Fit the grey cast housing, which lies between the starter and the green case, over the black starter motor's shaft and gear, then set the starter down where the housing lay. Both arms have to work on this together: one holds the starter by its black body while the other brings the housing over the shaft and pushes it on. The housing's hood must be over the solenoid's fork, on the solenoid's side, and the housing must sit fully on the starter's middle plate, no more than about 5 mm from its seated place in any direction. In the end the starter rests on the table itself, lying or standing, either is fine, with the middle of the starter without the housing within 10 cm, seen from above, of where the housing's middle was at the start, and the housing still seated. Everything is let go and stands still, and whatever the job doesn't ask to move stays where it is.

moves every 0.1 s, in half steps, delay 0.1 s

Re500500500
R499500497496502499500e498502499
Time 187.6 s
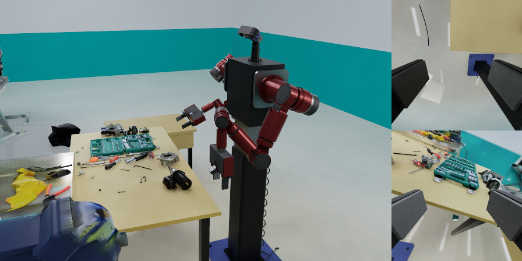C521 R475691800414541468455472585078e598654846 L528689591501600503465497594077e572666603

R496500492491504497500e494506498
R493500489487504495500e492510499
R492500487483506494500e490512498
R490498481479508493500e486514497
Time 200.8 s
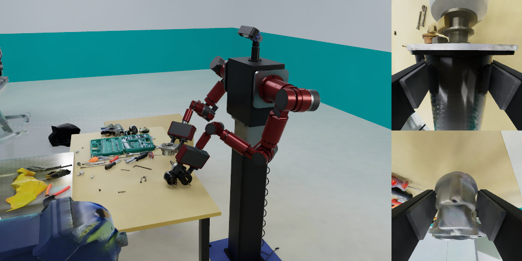C521 R471700718467573441587501451048e505669824 L482706651449586505579544543061e577675631

R495468507484472514490 L494470528517514493490
R496470511487474512490 L493472531518516492490
R495468509484472514490 L493472531518516492490
R495468507484472514490 L493472531519518490490
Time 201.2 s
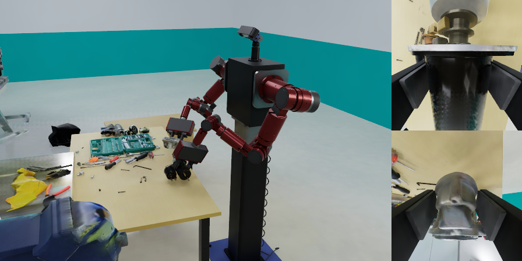C521 R471694718474563427595504469048e503666834 L482702657456588520585534540061e572672631

R495468509484474514490 L493474531519516490490
R494466506484472514490 L493472531518516492490
R493468508486472514490 L495472532518516492490
R492466510486472514490 L493472531519516490490
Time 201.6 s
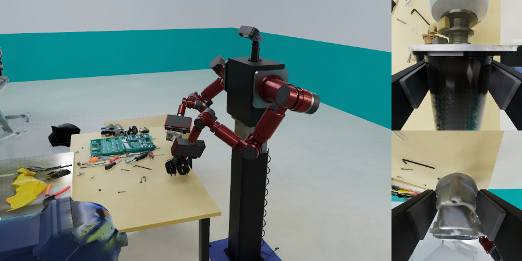C521 R471686719486551415599511490048e498658843 L482698664468587537592521532061e565666630

R493466508484472514490 L493474531520518490490
R489466507484474515490e453424523 L493474531520516492490
R490466509486474514490e455426513 L495474532519516490490
R491464507484474514490 L495474532519516490490
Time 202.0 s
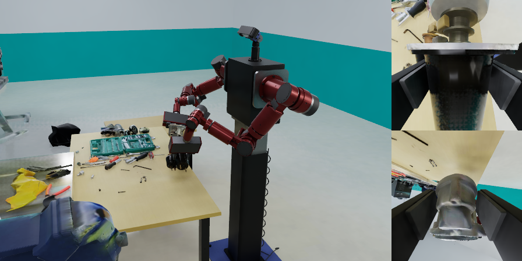C521 R472680720501540408597521510048e490646849 L482693671481582554597508522061e558660630

R492458504482472515490 L493472531518516492490
R497452501478468513490 L495474532519518490490
R500454500479468511490 L495474530519516490490
R498460499481472510490 L496474528516514491490
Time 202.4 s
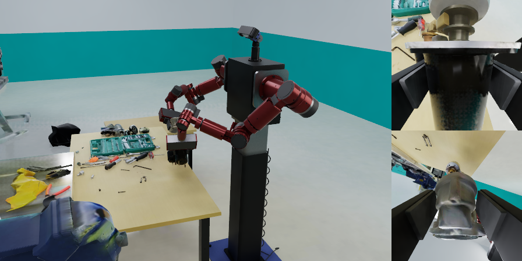C521 R471672722518531406590534528048e489646847 L482689678496575566600497509061e551651629

R498472499487482506490 L495482519510510495490
R496482499492490504490 L494488511505506498490e485474488
R498490499496492505490 L497492508504504499490e490480488
R500490500497494503490 L499494504503504499490
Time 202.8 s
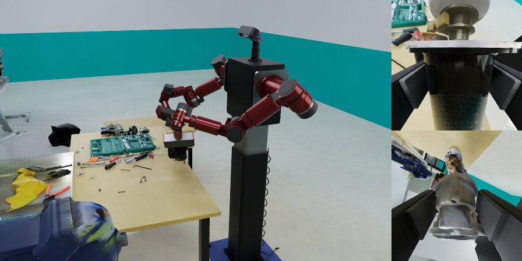C521 R471668722528524407584541536048e488649842 L482686682504569572600493502061e546643628

R500490500495494502490e503512486 L498494506
R498492499495494502490e503512486 L495492507503502499490
R501492498497496501490 L497494508504502499490
R500494500 L499496504
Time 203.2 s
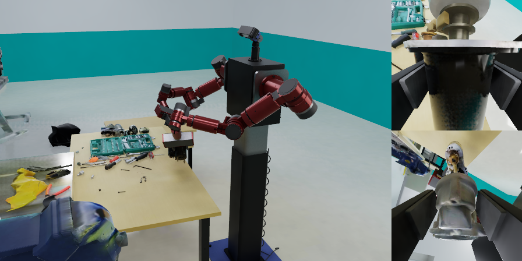C521 R470666722532522408581543539048e488650840 L482685683506568573600491500061e544640627

R500496500497496501490 L499498504502502501490
R500496500497496501490 L499496504
R500494500497496501490 L498494506502502501490
R500494500497496503490 L498496506e492482493
